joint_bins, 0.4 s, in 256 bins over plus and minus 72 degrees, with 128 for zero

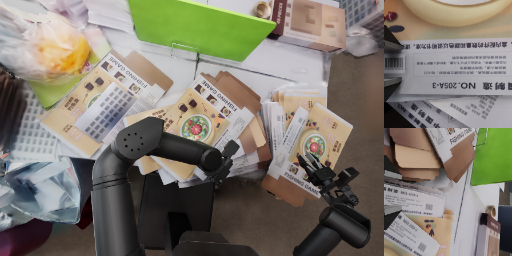R joints 21 -22 -42 -132 -5 55 60, 355 -432 218, 75 32 -58, 37 -93 -4, 35. L joints 95 160 66 -110 151 24 67, 263 -18 105, 0 0 -100, -54 -84 0, 36. Camera 298 197 939, 15 -15 -98, 13 -98 17

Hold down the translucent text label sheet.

128 128 128 128 128 128 128 85 121 111 128 116 128 135 128 97
